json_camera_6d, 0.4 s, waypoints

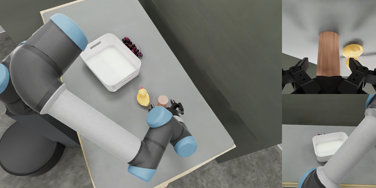R 98 44 871, -18 -46 87, -98 20 -10, 85. Camera 858, 0 -45 -89
{"arm": {"position": [0.098, 0.044, 0.871], "rotation": [0.129, 0.868, 0.480, -0.976, 0.197, -0.095], "gripper": 0.085}}

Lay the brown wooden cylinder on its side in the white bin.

{"arm": {"position": [0.097, 0.044, 0.872], "rotation": [0.129, 0.868, 0.479, -0.976, 0.198, -0.096], "gripper": 0.081}}
